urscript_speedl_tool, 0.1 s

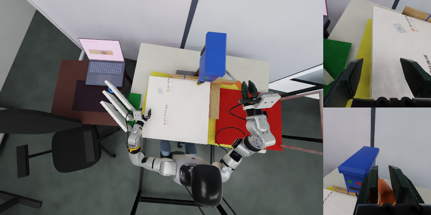R 345 430 155, -9 5 100, 99 -8 9, 17. L -108 741 86, 24 47 85, 96 -26 -12, 60. Camera 884, 0 99 13, 100 0 0

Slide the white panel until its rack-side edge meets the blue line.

speedl(in_tool([0.000, 0.000, 0.000, 0.00, 0.00, 0.00]), a=5) # right
rq_move(203) # right
speedl(in_tool([-0.049, -0.008, 0.026, 0.02, 0.03, -0.11]), a=5) # left
rq_move(63) # left
